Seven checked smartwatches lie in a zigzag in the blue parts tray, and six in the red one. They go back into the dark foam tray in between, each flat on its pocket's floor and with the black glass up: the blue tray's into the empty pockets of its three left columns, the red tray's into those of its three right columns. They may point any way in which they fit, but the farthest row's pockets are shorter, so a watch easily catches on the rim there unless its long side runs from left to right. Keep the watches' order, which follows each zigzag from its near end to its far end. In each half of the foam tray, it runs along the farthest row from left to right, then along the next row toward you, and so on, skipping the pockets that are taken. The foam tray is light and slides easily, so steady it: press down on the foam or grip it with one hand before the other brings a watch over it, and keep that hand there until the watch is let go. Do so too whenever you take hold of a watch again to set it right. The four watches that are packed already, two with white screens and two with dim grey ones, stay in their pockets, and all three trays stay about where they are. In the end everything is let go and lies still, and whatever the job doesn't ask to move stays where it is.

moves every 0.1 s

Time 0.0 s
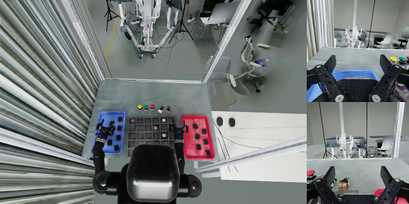C561 R552778362502494600600503498089e546777242 L410781364520495598403509520088e417770249

R498504494498500500460 L503503492497497499470
R495507488495500500460 L506507484494495498470
R488517473484499499460e511498473 L513517463483485495479
R484524462474498499472e517496464 L517523448474476492500
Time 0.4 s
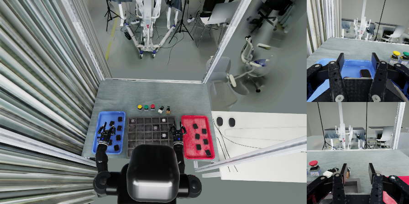C561 R550783355502511599600502497041e547776236 L412786355504513599401514502059e425771239

R479529451468496498484 L525526435470471489500
R478530446465497498493 L525528432467469490500e556492455
R478530445465498499500 L529527432467469489500e548489469
R478528446465498499500e513497489 L530526432467470490500
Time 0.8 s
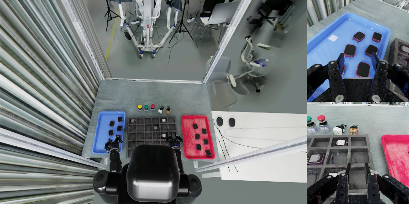C561 R541796334499560580600501500030e548774225 L420798326467559574414513451059e446769223

R481525456471498499500e520499500 L527523443472473490500
R484520466477496499500 L523521453476477491500e507500503
R490514479485498500500 L514516471484485495500e496503506
R494509489491499500500 L508512488491492498500
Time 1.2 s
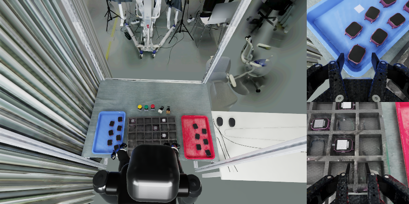C561 R535805322497581559600502502030e552774225 L427806309457581540433501426059e453768223

R497505495496499500500e511501507 L502507496496497499500
R498501499e512500506 L501502500e497501502
hold
hold
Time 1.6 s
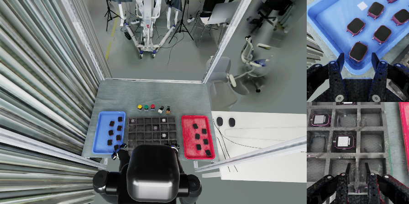C561 R535805321497582557600502503030e554774226 L427807308456582538434500424059e452769224

hold
hold
R500506500 L494509506
R500512500 L488518511500499500500
R500516499 L485522510
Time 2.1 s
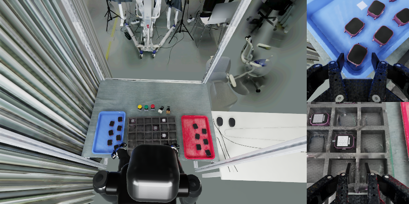C561 R535808321497582558600502503030e555774226 L425812311457582538435500424059e450770226

R500516499e510499503 L489521507e486504509
R500511499499501500494e512499504 L493516503499499501494e489503505
R501507500499500499494 L496510502499500501494
R499503500 L499505501
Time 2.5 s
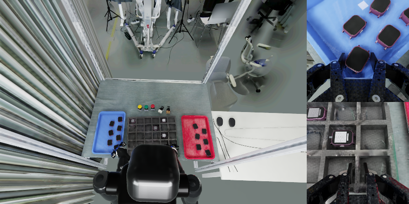C561 R535812321497582557600502502024e558774227 L423817312456582537435500424054e447771229

R500502500 L499503500
R500501500500500500475 L499501500500500500460
R500501500500500500475e508499503 L499501499500499500460
R500501500500500500487e509499503 L499492499500499500460
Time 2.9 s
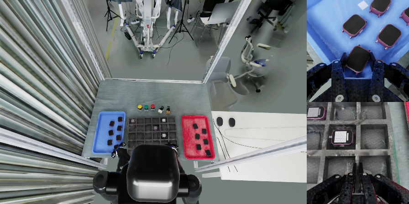C561 R535812321497582557600502502008e559774228 L423817312456582537435500424049e446771229

R500501500500499500493 L499482500500500500460
R500501500500500500493 L507467512501514501460
R500501500500500500493 L516458523501527501490
L528471541501538502490
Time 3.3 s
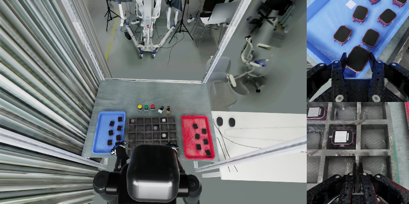C561 R535812321497582557600502503007e560774228 L429806318468583546417500444049e440771232

L538488555502545502490
L544496561501548501490e451501550
Re506499503 L542496561501547501490e456497559
Re507499503 L540495562502547502490
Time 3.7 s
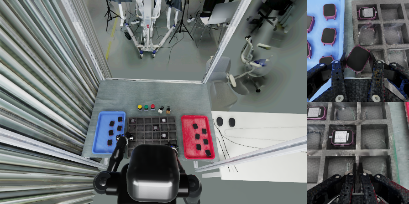C561 R535812321497582557600502502007e561774228 L449805341506583556400501510049e424771251

L541496562502546501490
L540495562502545501490
L540494562502544501490
L533498553502537501490
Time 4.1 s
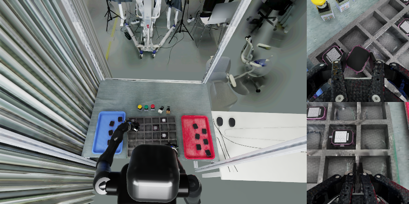C561 R535812321497582557600502503007e561774229 L467805363540582541427501569049e420763280

L526501544502530501490
L517506525501520500490
L508507513501512500490
L502507504500505501490e497489512
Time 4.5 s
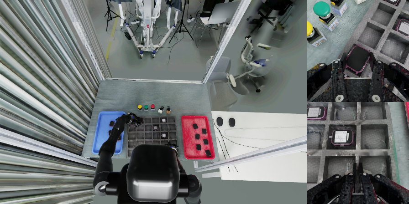C561 R535812321497582557600502503007e561774229 L473808371550581531448500585049e423755296

L501503502e496493506
L498500501
hold
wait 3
L499504500
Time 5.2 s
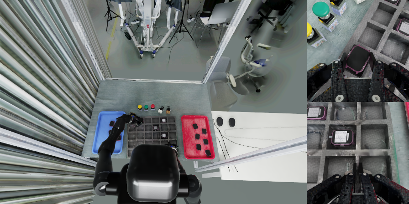C561 R535812321497582557600502503007e561774229 L473808372549581531448499585049e422753297

L499507500
L499506500500500500515
L502502500500500500515e494494504
L501493499500497500514e488495500
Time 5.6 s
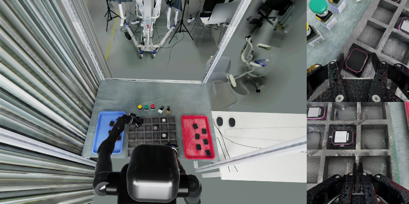C561 R535812321497582557600502503007e561774229 L473810372549582531447500585061e421753296

L495484499501494501500
L481484485504480500500
L466489469505467500500
L453501453505459500500
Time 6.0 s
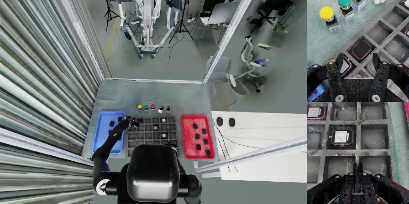C561 R535812321497582557600502503007e561774229 L463803366533579552420494560063e412759283

L450503450506456499500
L449506446506455499500
L449506447506454499500
L452505447506454498500
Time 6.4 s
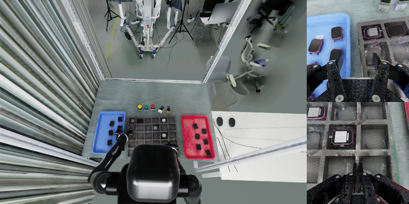C561 R535812321497582557600502503007e561774229 L440803347491571569400491496063e412767255

L453505448505455498500
L453504449505455499500
L453503450506455499500e561512458
L461505457506461499500e569509466
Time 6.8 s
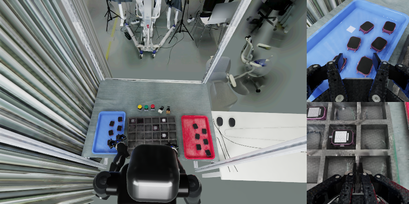C561 R535812321497582557600502503007e561774229 L419802329450565558422496437063e427771239

L468509460504465497500
L480510475502477498500
L490511487501486499500
L497508494500493499500e523499501
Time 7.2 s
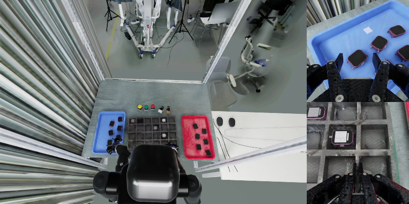C561 R535812321497582557600502503007e561774229 L411806320436564543444499417063e444772234

L500504498e513500501
hold
hold
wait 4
L495509503
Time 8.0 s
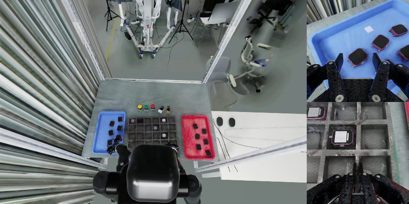C561 R535812321497582557600502503007e561774229 L411807321436564542445500416063e447772235

L491519505
L488523506e504501507
L488522506e507501508
L494517504500500499494
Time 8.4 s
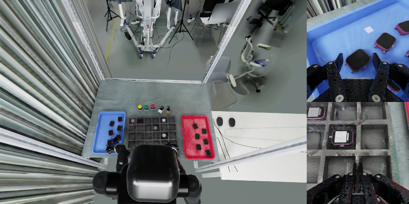C561 R535812321497582557600502503007e561774229 L407815323435564542445499417062e447773237

L496510503500500499494
L498506502
L498503501
L499502500500500500460
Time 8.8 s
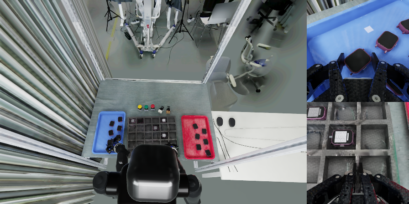C561 R535812321497582557600502503007e561774229 L406817324436564542445499417056e447773238

L499501500500500500460
L500493500500500500460
L500485500500500499460
L508469506500508500460
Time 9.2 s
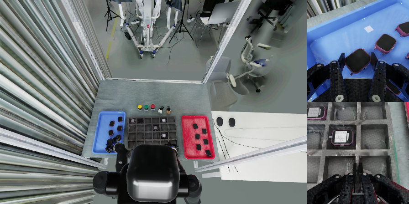C561 R535812321497582557600502503007e561774229 L407813324437565543444500417055e446773238

L515459510500516501490e488499489
L534471522501524501490e488499492
L551488531501529500490
L560498536500532499490
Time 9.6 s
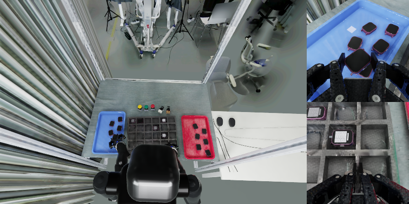C561 R535812321497582557600502503007e561774229 L423803334456564563418500442055e441773237

L559498538500532500490
L558499538500531501490e472502526
L559499538500531500490e471501532
L558498539501533501490
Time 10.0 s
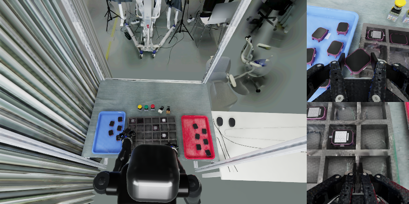C561 R535812321497582557600502503007e561774229 L448804348488565575401500485055e433773247

L558497539501532500490
L557498538501531500490
L558497539501531500490
L555497537501530501490
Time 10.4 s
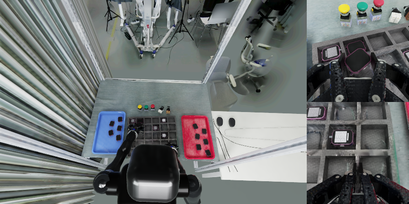C561 R535812321497582557600502503007e561774229 L473804362523564573405500530055e431771265

L553496536501529501490
L543501530501524500490
L535504525501519500490
L520509513500512500490
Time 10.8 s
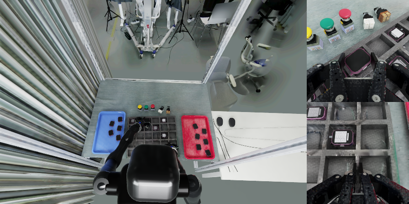C561 R535812321497582557600502503007e561774229 L489806373545564563419499559055e433766281

L510508506500507500490
L503507501499504500490
L502502500e496497505
hold
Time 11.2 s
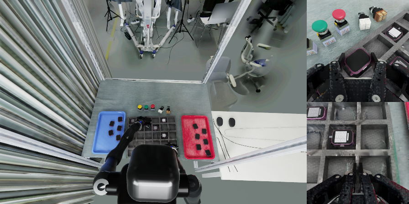C561 R535812321497582557600502503007e561774229 L491808374548564560422499563055e434764285

hold
hold
hold
L499503499
L499507499
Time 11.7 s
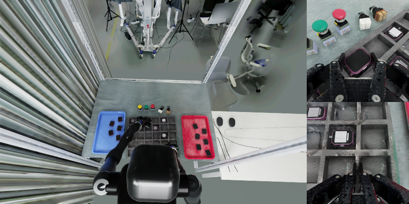C561 R535812321497582557600502503007e561774229 L490808374548564560422499563055e433764285

L499506499500500500514
L500504499500500500509
L499494498500500500508
L497487496499501501500
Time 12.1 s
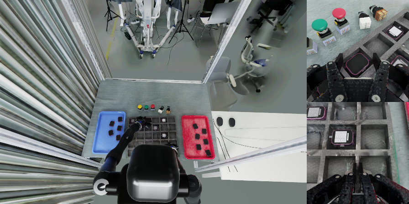C561 R535812321497582557600502503007e561774229 L490807373548564560422499563063e431764284

L477486485499503501500
L458490473499505501500
L442500464498505502500
L439503461498506502500
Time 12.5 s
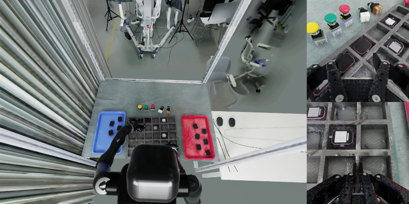C561 R535812321497582557600502503007e561774229 L475803363553565555428500569063e417764276

L436505459498506503500
L436504459498506503500
L437504459497506503500
L437504459498506503500
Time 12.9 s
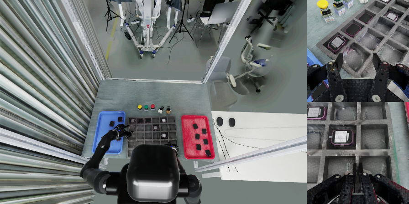C561 R535812321497582557600502503007e561774229 L450803348556567549435499576063e396757263

L437503459498506503500
L437504458497506503500e454456475
L445505465497505503500e461456483
L451508468497505504500
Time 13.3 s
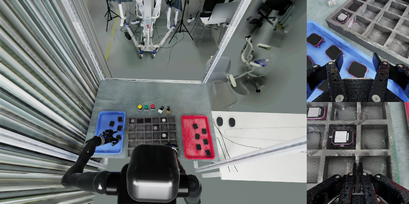C561 R535812321497582557600502503007e561774229 L428803335559569543442499581063e381743255

L471509479498503502500
L482512488
L494508495e494490505
L497504497e494490506
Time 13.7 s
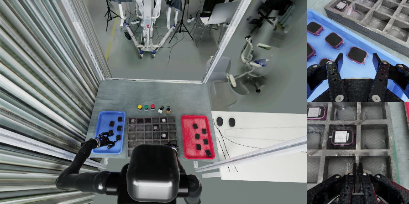C561 R535812321497582557600502503007e561774229 L422807331558570541443499582063e378738254

L498500499
hold
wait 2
L504509503500501500500
L508519506
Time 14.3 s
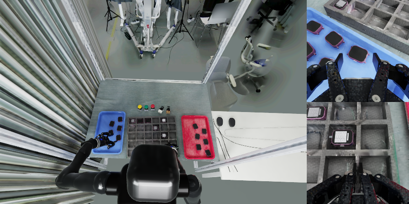C561 R535812321497582557600502503007e561774229 L422809331558570541443499582063e378738255

L513523508500502500500
L513522509e508510519
L510515507500501499494e503502517
L505510505500500500494
